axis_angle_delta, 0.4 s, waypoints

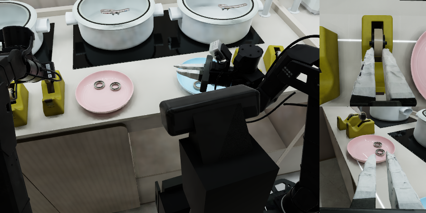R 383 -109 170, 52 85 0, 85 -52 0, 16. L 534 284 113, 68 -4 -73, -6 -100 0, 10. Camera -124 101 658, 61 -18 -77, -28 -96 0

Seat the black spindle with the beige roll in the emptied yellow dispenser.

right position: 0.0 0.0 0.0; rotation: 0.43 0.39 0.81 0.1; gripper: 1.7
left position: 0.0 -0.1 -0.9; rotation: -0.09 0.44 -0.89 0.2; gripper: 0.0
